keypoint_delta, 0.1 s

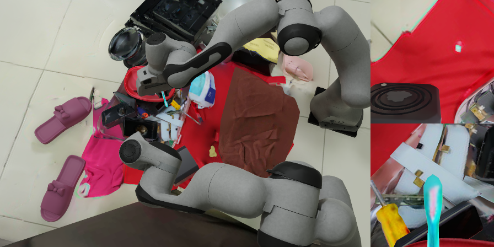R -91 1276 536, 4 94 -33, -95 -7 -29, 13. L -114 1207 246, 15 98 10, -56 0 83, 76. Camera 1376, 0 95 31, 100 0 0

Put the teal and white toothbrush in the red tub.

R496506512487499495511501502 L500500500497500504503500496
